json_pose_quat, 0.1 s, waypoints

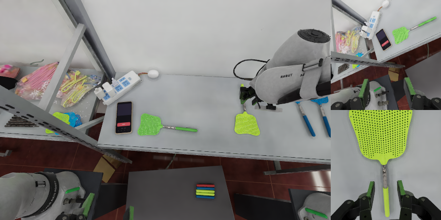R 417 -262 50, 0 1 -100, 4 100 1, 45. L 17 160 373, 62 24 -74, -24 -85 -48, 64. Camera 62 65 659, 43 6 -90, 8 -100 -3
{"right": {"position": [0.417, -0.262, 0.050], "rotation": [0.000, 0.021, 1.000, 0.003], "gripper": 0.045}, "left": {"position": [0.017, 0.160, 0.373], "rotation": [0.197, -0.913, 0.193, -0.299], "gripper": 0.064}}

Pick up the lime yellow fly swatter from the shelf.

{"right": {"position": [0.419, -0.263, 0.025], "rotation": [-0.001, 0.028, 1.000, 0.003]}, "left": {"position": [0.019, 0.111, 0.311], "rotation": [0.264, -0.863, 0.264, -0.341], "gripper": 0.063}}
